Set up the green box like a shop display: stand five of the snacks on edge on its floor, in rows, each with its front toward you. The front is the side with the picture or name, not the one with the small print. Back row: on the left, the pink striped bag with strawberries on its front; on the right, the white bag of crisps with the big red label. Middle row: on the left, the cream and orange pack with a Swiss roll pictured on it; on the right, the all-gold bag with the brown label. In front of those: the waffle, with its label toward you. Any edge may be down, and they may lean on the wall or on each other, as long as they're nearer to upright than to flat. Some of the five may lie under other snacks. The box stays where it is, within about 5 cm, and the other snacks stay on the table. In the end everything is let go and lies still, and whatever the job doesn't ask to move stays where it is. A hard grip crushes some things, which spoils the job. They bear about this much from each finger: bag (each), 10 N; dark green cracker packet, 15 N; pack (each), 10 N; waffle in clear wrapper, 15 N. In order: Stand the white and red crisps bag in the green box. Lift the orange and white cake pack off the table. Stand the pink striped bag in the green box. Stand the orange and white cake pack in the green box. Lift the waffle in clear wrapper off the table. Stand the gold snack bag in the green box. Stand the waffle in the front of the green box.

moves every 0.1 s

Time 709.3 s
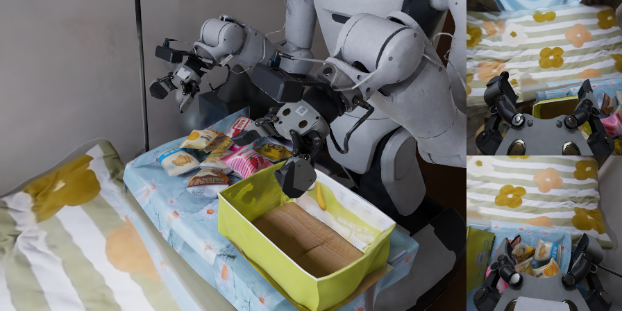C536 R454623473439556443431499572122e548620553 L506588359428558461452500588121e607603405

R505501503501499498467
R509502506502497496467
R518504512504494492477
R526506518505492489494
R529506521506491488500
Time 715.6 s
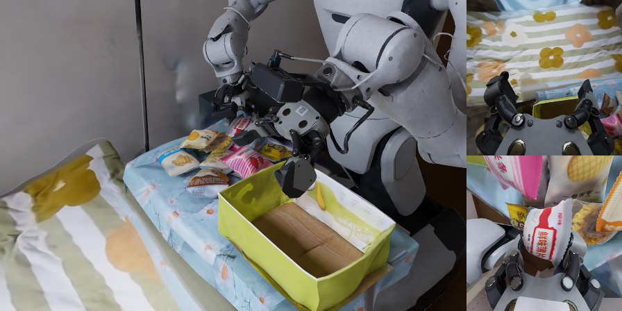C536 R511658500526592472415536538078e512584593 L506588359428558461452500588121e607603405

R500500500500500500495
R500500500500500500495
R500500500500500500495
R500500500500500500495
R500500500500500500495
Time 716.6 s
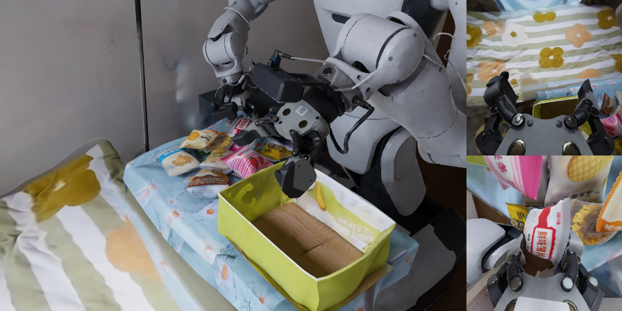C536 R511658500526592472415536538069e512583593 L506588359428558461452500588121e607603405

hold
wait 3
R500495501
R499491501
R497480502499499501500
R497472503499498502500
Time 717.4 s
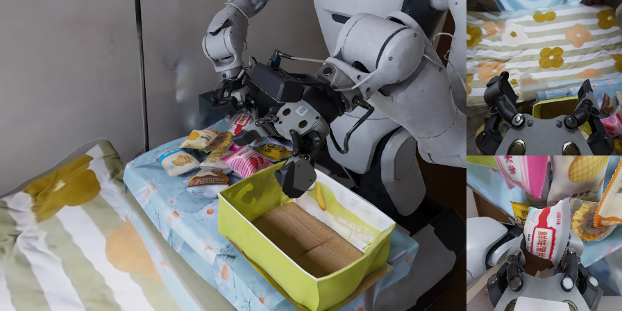C536 R510653501526592471415536537069e511581594 L506588359428558461452500588121e607603405

R496465502499494505500
R497463499499491507500
R497464495498490508500
R497466493497489509500e489482499
R498475494497491507500e490484499
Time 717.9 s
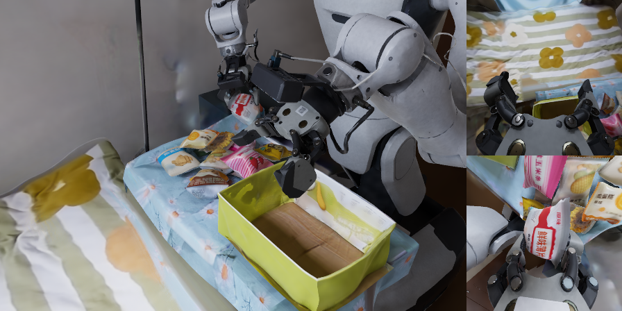C536 R510638500521594472407528524069e507573595 L506588359428558461452500588121e607603405

R498483497498494505500
R499492499500498502500
R500497499
hold
hold
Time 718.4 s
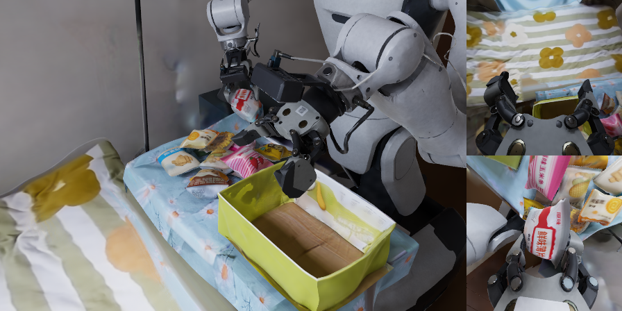C536 R509633499518594472405524519069e506572594 L506588359428558461452500588121e607603405

hold
hold
R501499493499498502500
R501498485498496504500
R504495472497493506500
R505493464496491507500e486530467
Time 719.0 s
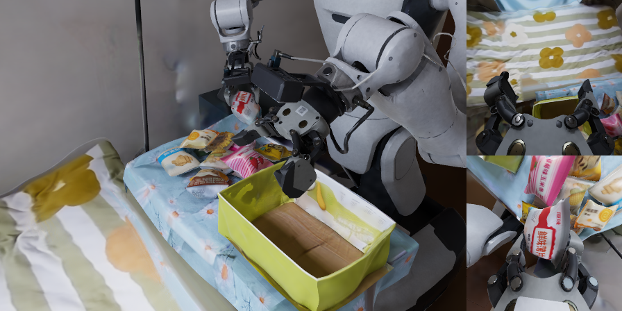C536 R509633493513595472402517513069e504580588 L506588359428558461452500588121e607603405

R507491461495490506500e483520466
R504492464496491508500
R504492462496491509500
R506492460496490508500
R506493460496489507500e479501460
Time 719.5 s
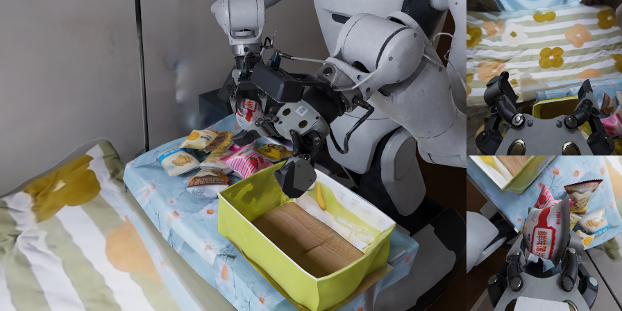C536 R512630475505594468400504496069e497589570 L506588359428558461452500588121e607603405

R505494461497490508500e479495461
R503494461497491509500
R503495475498494505500
R505498476498494504500e489493476
R504500470498493506500e488490469
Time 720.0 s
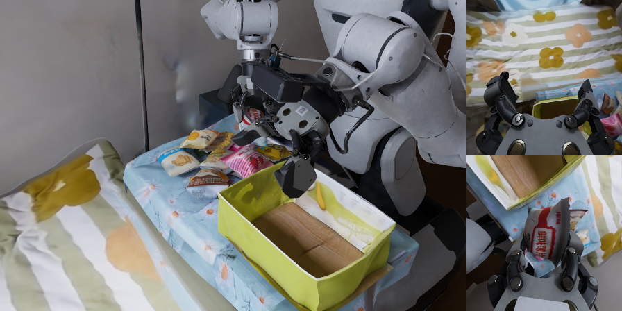C536 R513629460499593464402492483069e491587555 L506588359428558461452500588121e607603405

R504499463498492507500
R504498474498495505500
R505499474498495504500
R505501468498494505500e491485468
R506500462498492506500e490481462
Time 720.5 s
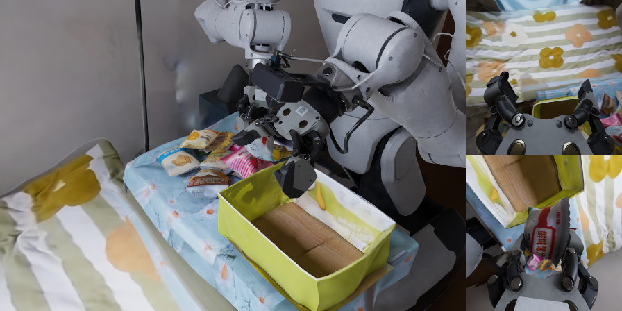C536 R516629444494592460405483473069e488585539 L506588359428558461452500588121e607603405

R502499475499494506500
R503499473498495505500
R505500468498494505500e498486469
R507500462498493506500e499481464
R503499474499495505500
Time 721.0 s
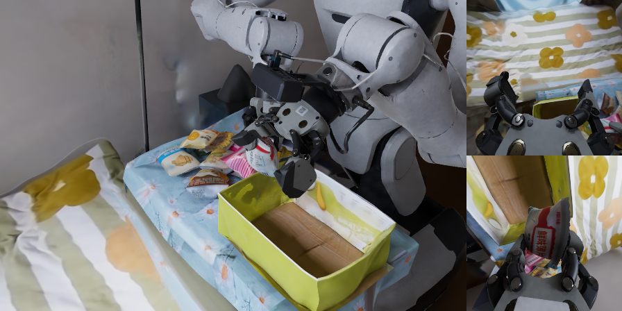C536 R517629429490590457410473465069e487578525 L506588359428558461452500588121e607603405

R503500474498494505500
R504502468498493506500
R506503463498493507500e507485467
R505501476499496504500e503483477
R501510481499496504500
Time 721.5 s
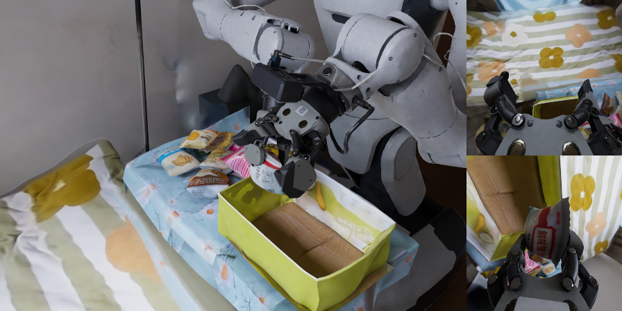C536 R519630416486587453417464457069e489574513 L506588359428558461452500588121e607603405

R499522478498494505500
R500524482499495505500
R500528490500496503500
R499533493500496503500
R497540496500497503500
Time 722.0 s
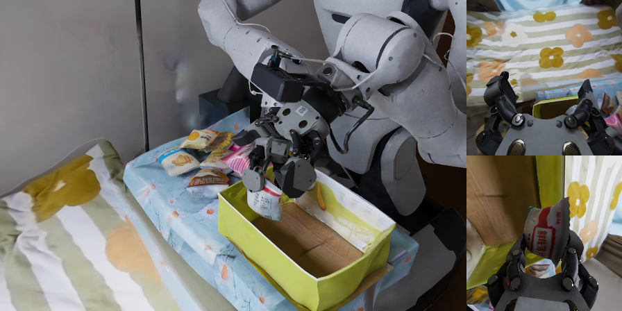C536 R517643408483584449424456452069e493577509 L506588359428558461452500588121e607603405

R499528497
R499527498501498501500
R498527496500497501500
R498530498500498501500
R498522499
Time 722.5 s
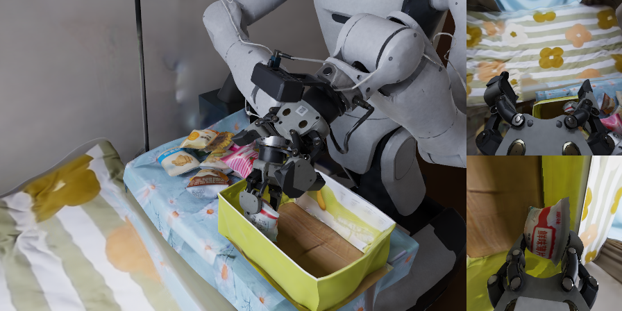C536 R516656406483584448427454450069e496581508 L506588359428558461452500588121e607603405

R499518500500499501500
R499515499
R499515500
R499512500
R499510501
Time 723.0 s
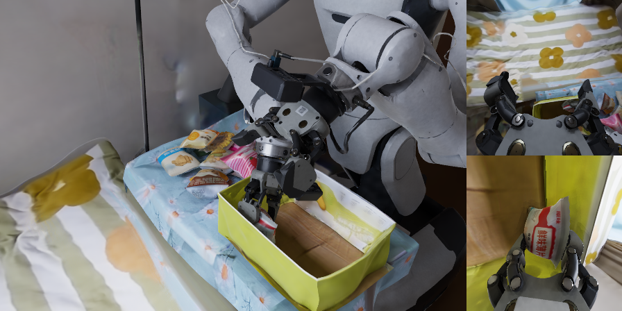C536 R515661405483583447428453450069e497583507 L506588359428558461452500588121e607603405

R499510502
R499511503e504508502
R498513504e505509502
R498514505
R498512506
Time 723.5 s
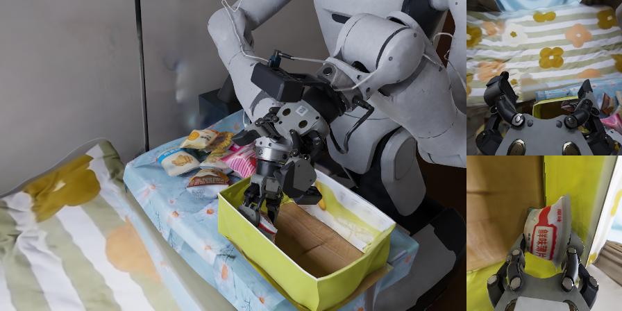C536 R515663404483582446428452450070e499585507 L506588359428558461452500588121e607603405

R499510507
R499509507
R499509507
R499509507
R499509507
R499509507
R499509507
R499509507
R499509507
R500508507
R500508507
R499508507
R500505505501500500514 L500500501
R502501503500500500512 L500501501
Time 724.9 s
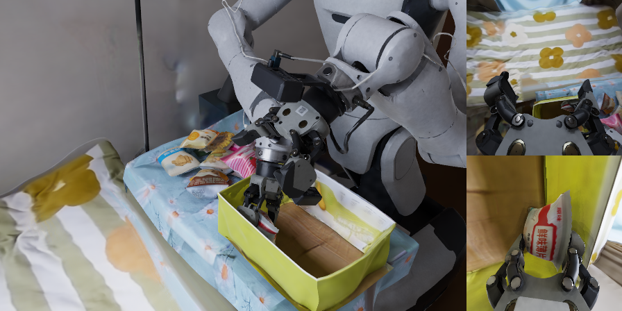C536 R515664404483582446428452450077e498585508 L506588359428558461452500588121e607603404

R502495506500500500508 L500502504500501499500
R502489508 L500503507e510495489
R503479513 L500507513500503497500e513493487
R504472518 L501510516499505495500
R503476514 L501508515500504496500
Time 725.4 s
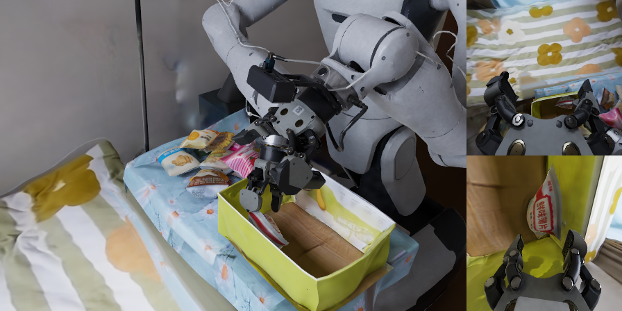C536 R517656410483582446428452450081e494583512 L506591364429561465456501590121e611602401

R497477515499499499500 L501508517500504496500
R494474520500498498500 L501510521500505495500e510491487
R491473520500498499500 L501511521499506494500e512488483
R488474520499497499500e486492529 L502511522498507493500
R485475522499495498500e486492534 L501513529500508492500
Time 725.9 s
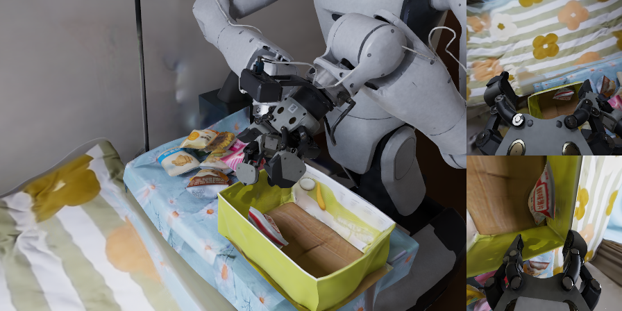C536 R515645418487583445430453447081e488579521 L507596373432567470464505593121e614599398

R482475524499496497500 L500514532500508492500e502488487
R487483516 L499508521500505495500e505485483
R487485517499498498500 L501508520498506494500
R487485523500495497500 L501511528499508492500
R479482527500495498500 L501515536500510491500e495484486
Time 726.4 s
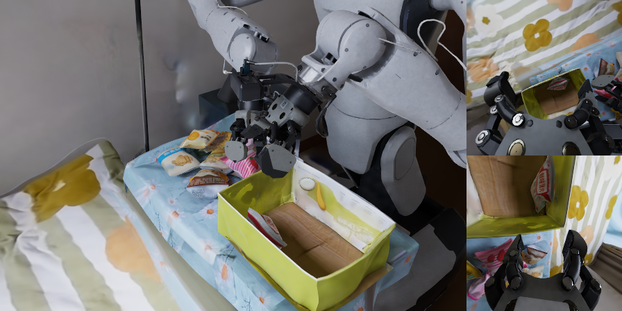C536 R508635430496583444432457441081e483573537 L507603389439577480478508597121e613594392

R485488517 L500509522500506495500e499482484
R485494520499498498500 L501509519498506494500
R486497527499495497500 L501512527499508492500
R478497534500495497500 L500515535500509490500e487476485
R484498522500497498500e503498529 L501509520499505494500e492477485
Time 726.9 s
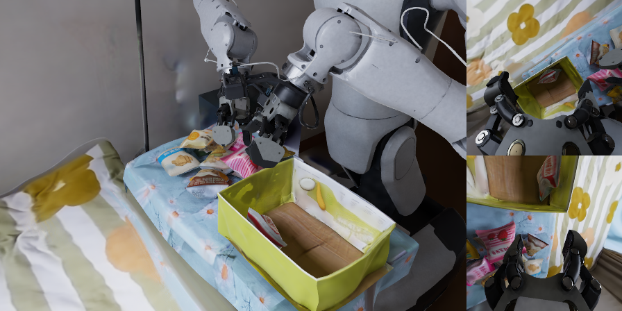C536 R501633442504582443436459435081e482568553 L508609402447584487492510599121e609586386

R483498522499498499500e505499528 L500508518499506495500
R485500528499495497500 L501512525500508492500
R480502535500495497500 L501516534500509490500e479481494
R484501524 L500509521499506494500
R483500524500498498500 L500509521499506495500
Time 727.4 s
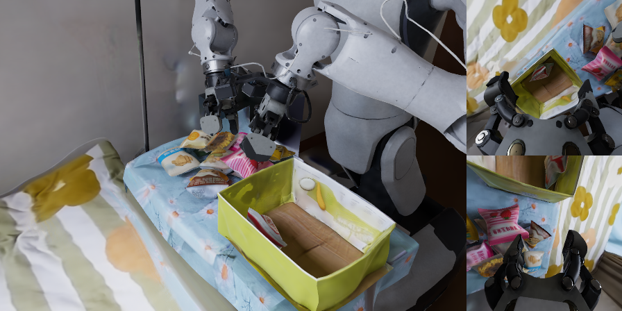C536 R495633454512581443440460431081e485566567 L508615414456590492505511599121e602578383

R484499528500494497500 L500513527500507493500e480486499
R476500534500495497500 L501516535500509490500e474482501
R483499523 L499508520499506494500
R483501523500498499500 L500509521499506494500
R484501528499495497500 L501514527500507492500
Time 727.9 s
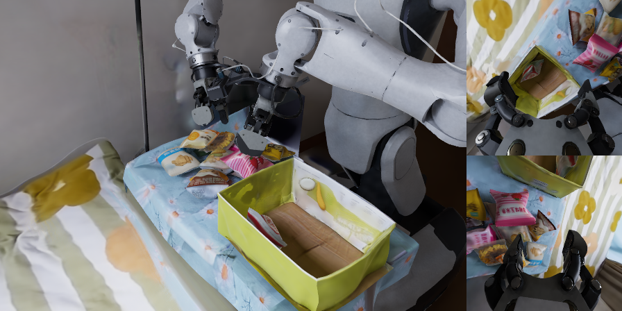C536 R488632467522580444445462425081e488563576 L509621427468595497518509598121e593574385

R478503534500496497500 L501516535500509491500e473489509
R484503524 L501510521499506495500e482485504
R486507522501498498500 L500511519499505496500
R487512526500495497500 L500516524500505494500
R482516532500495497500 L501521532500506493500
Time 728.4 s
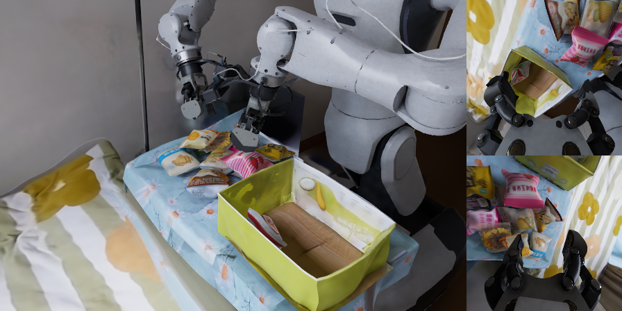C536 R481635479529579445451463421081e491561582 L509628441478598500529507595121e582571389

R489512523501498498500 L501514521500504496500e482488508
R488513521501498498500 L502515521500504496500e483485507
R488517525500496497500 L499517521498504496500
R483522530501496497500 L501522530499506494500
R490515521501498497500 L501515521500504496500
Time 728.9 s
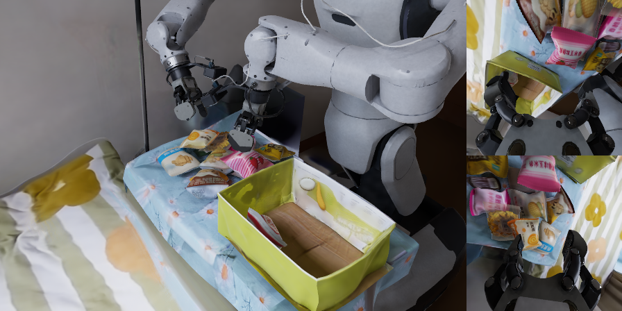C536 R474642491536577448455465418081e492561583 L509636453486599501537505593121e573569396

R491512518501498498500 L501514518500503497500e485490511
R492512517500497498500e496497496 L501514518500503497500e484486511
R490513518500497498500e496497495 L500513516499503497500
R491510515 L500511513499502497500
R492507511500499499500 L500509512500502498500e489492511
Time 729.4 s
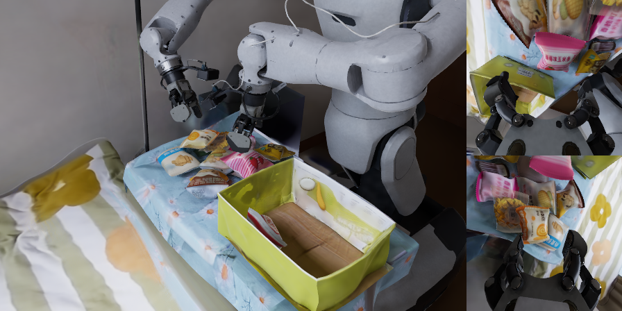C536 R470648499540576449458466416081e491560582 L510643462491600502542502591121e567567402

R495506509 L501507510500502498500e490488508
R496506507500499499500 L499505505
R498505507 L499505505500501499500
R498505507501499499500 L500505506
R498505506 L500505506500501499500e493491507
